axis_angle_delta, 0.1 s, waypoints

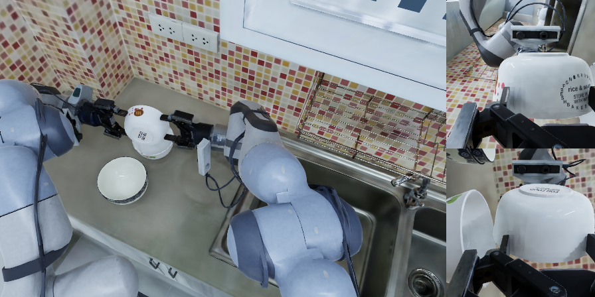R 515 391 153, -19 98 -1, 12 4 99, 88. L 478 488 156, 12 -99 1, -15 -3 -99, 88. Camera 65 -30 962, 48 22 -85, 42 -91 0

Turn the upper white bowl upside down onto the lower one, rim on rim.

right position: -2.9 1.5 0.5; rotation: -0.22 0.98 0.01 16.5
left position: 1.7 -2.1 1.6; rotation: -0.27 0.95 0.12 14.3; gripper: 8.8
